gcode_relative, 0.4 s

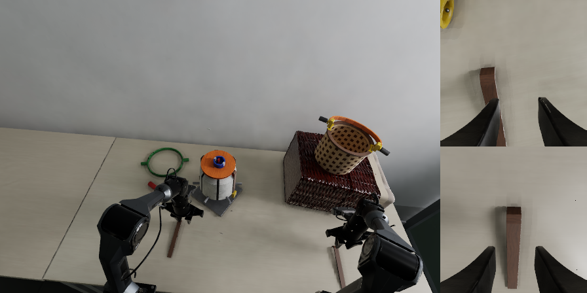R 222 -430 73, -18 0 -98, 1 -100 0, 32. L 277 173 68, -9 -7 -99, -17 -98 8, 33. Camera -111 36 962, 66 2 -75, 6 -100 3

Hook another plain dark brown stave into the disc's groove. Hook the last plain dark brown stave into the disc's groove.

T1 G91 G1 X0.0 Y0.0 Z0.0 A0.0 B0.0 C0.0 S32.4
T2 G91 G1 X3.1 Y8.5 Z2.7 A1.9 B0.7 C0.7 S33.1
